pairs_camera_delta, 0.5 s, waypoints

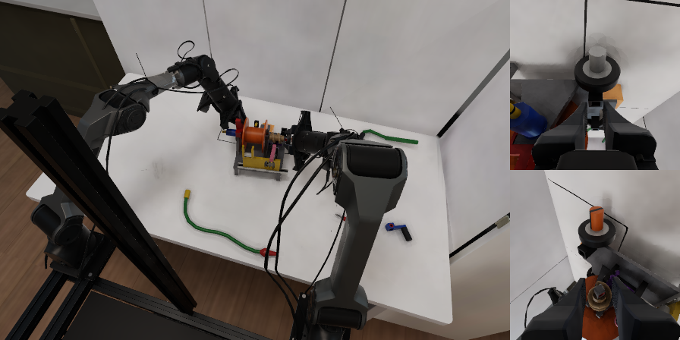R 99 -90 912, -41 -16 90, -13 98 12, 31. L -41 -150 975, 50 56 67, 16 -81 56, 18. Camera 799, 0 -57 -82

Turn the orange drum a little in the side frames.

R: position x=+0 y=+0 z=-1 rotation rx=+1.6 ry=+0.1 rz=-0.8 grip=-1 | L: position x=+1 y=+3 z=+4 rotation rx=+0.0 ry=-0.1 rz=+0.0 grip=-18
